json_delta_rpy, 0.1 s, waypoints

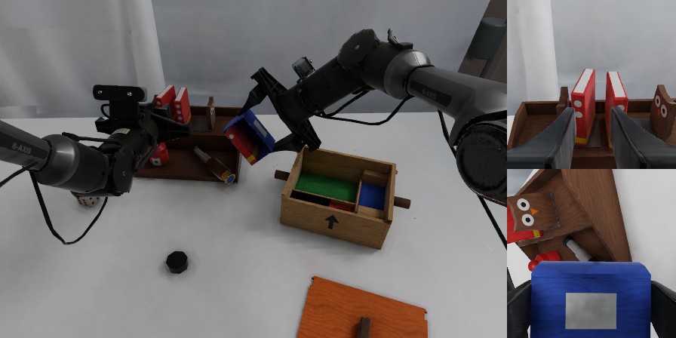R 530 -14 117, 26 67 -70, -31 -63 -72, 81. L 567 176 132, 98 -11 -17, -11 -99 0, 27. Camera 16 -10 485, 74 1 -67, 1 -100 -1

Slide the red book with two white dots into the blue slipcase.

{"right": {"position": {"x": 0.0, "y": -0.1, "z": -0.1}, "rotation": {"roll": -0.3, "pitch": -0.5, "yaw": 0.7}, "grip": 0.40}, "left": {"position": {"x": 14.4, "y": 15.8, "z": 21.3}, "rotation": {"roll": 0.9, "pitch": 4.8, "yaw": -10.2}, "grip": 0.35}}
